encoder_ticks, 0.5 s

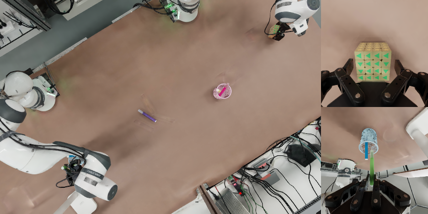R joints 9 23 8 -102 -26 73 -21, 438 -526 227, -59 -59 -55, 71 -70 0, 14. L joints 23 25 18 -124 -15 151 10, 411 911 35, 0 0 -100, 68 -73 0, 85. Camera 476 29 1382, -4 2 -100, 53 85 0
2149,2305,2133,892,1751,2876,1804,14,2311,2336,2254,636,1876,3764,2165,85

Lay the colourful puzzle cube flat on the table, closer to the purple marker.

2147,2344,2131,873,1748,2931,1827,0,2296,2321,2261,640,1889,3744,2146,20
